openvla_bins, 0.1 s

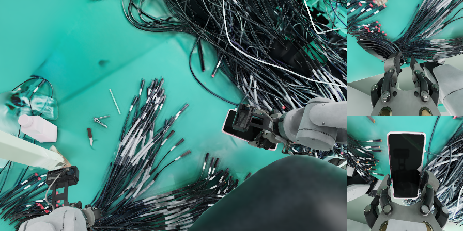R 236 44 932, -35 10 93, 35 -91 23, 81. L -216 244 803, -3 13 99, 97 -23 6, 22. Camera 1018, 0 -28 -96

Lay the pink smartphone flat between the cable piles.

125 135 139 128 128 128 84 128 128 128 128 128 128 46
